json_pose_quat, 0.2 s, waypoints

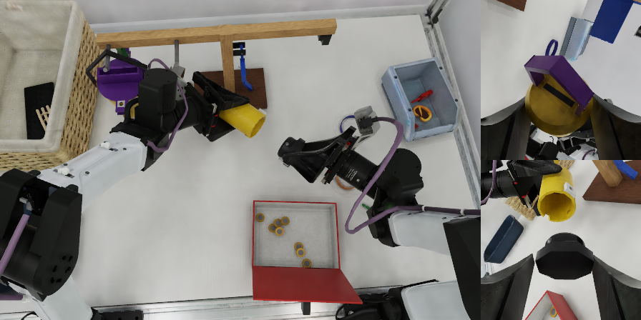R 315 -133 131, 68 73 -6, 53 -55 -64, 61. L 415 -14 133, 46 -77 -44, 36 -30 89, 58. Camera 68 -4 811, 33 -1 -94, -7 -100 -1
{"right": {"position": [0.315, -0.133, 0.131], "rotation": [0.473, -0.728, -0.046, -0.494], "gripper": 0.061}, "left": {"position": [0.415, -0.014, 0.133], "rotation": [0.519, 0.799, 0.287, 0.100], "gripper": 0.058}}

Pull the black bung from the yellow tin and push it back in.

{"right": {"position": [0.330, -0.115, 0.145], "rotation": [0.476, -0.710, -0.068, -0.514], "gripper": 0.021}, "left": {"position": [0.416, -0.012, 0.134], "rotation": [0.520, 0.798, 0.287, 0.101], "gripper": 0.016}}
